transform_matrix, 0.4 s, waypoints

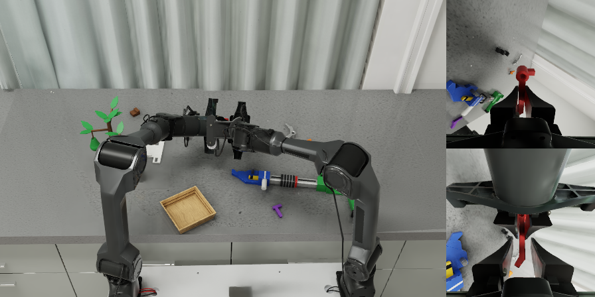R 371 -3 142, 81 3 -59, 59 -9 80, 29. L 396 17 126, 39 -84 -37, 59 -9 80, 10. Camera -653 64 1065, 71 -2 -70, -2 -100 0
right matrix: 0.025 0.589 0.808 0.371 0.996 -0.088 0.034 -0.003 0.091 0.803 -0.589 0.142; gripper: 0.029
left matrix: 0.709 0.589 0.388 0.396 0.532 -0.085 -0.842 0.017 -0.463 0.803 -0.374 0.126; gripper: 0.010

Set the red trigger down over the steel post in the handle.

right matrix: 0.029 0.589 0.807 0.371 0.995 -0.092 0.031 -0.004 0.093 0.803 -0.589 0.142; gripper: 0.000
left matrix: 0.709 0.589 0.387 0.396 0.532 -0.087 -0.842 0.017 -0.463 0.803 -0.375 0.126; gripper: 0.000
